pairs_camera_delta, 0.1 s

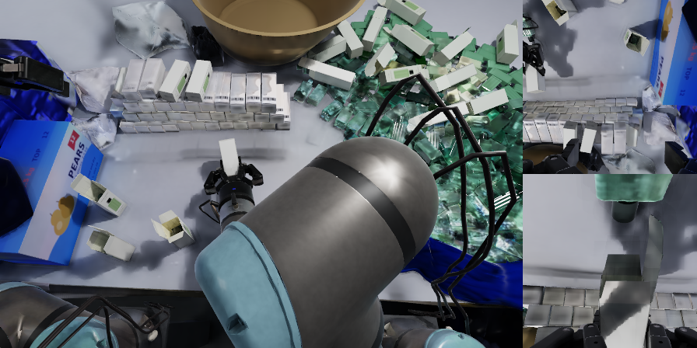R -77 -26 764, -16 -60 79, -98 18 -6, 40. L -342 -130 461, 4 -2 100, -100 -4 4, 88. Camera 756, -2 -43 -90

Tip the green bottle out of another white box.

R: position x=-3 y=-11 z=+7 rotation rx=-0.1 ry=+0.2 rz=+0.0 grip=-1
